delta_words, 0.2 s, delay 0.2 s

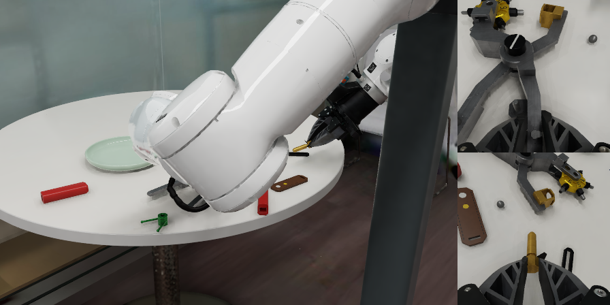R 186 407 1013, -67 74 5, -22 -26 94, 15. L -28 451 886, 30 71 63, 91 0 -43, 12. Camera 465, 0 39 92, 100 0 0

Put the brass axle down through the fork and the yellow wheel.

R left 61 up 36 away 13 tipaway 17 ccw 22 tipright 13 close 15 L right 0 tipaway 0 close 12
